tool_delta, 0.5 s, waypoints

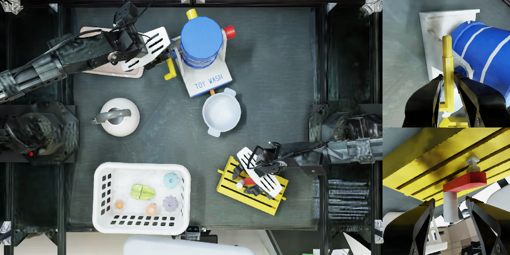R 160 805 -162, -27 85 -45, 62 -20 -76, 40. L -60 717 201, 46 87 19, 81 -50 32, 13. Camera 870, 1 100 1, 100 -1 0

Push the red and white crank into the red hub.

R500499498501500499460 L500500500500500500487
